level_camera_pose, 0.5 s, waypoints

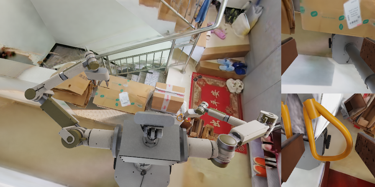R 464 1353 481, -14 99 -1, 99 14 7, 70. L -265 967 602, 2 100 0, 99 -3 -10, 84. Camera 1360, 2 88 48, 100 -2 0
R616838370486599499599514507070 L434742401502600500599497490084

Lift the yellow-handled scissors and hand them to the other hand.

R615838370485599499599515507006 L434742401502600500599498490084
